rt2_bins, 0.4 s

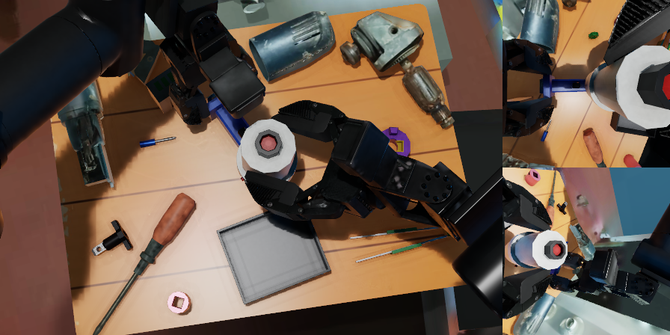R 389 30 142, 29 81 -51, 94 -34 0, 65. L 474 89 42, -19 -16 -97, -63 77 -1, 44. Camera 192 28 1016, 19 1 -98, 7 -100 0

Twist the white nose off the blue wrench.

0 128 128 129 128 128 128 95 128 128 128 128 128 128 161
